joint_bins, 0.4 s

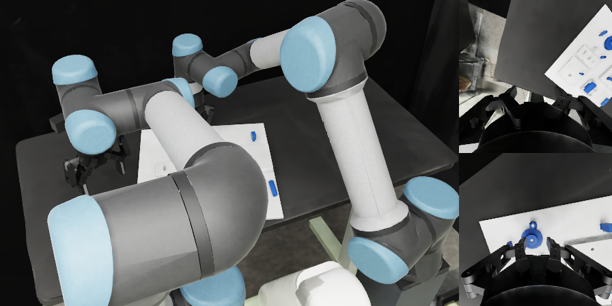R joints -162 -57 91 -127 -91 47, 596 73 60, 4 0 -100, -50 -87 -2, 46. L joints -182 -109 126 -108 -90 -22, 341 370 208, 0 0 -100, 34 -94 0, 85. Camera -441 413 974, 67 -30 -68, -41 -91 0

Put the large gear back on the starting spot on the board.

129 130 124 133 128 132 138 128 128 128 128 128 128 255
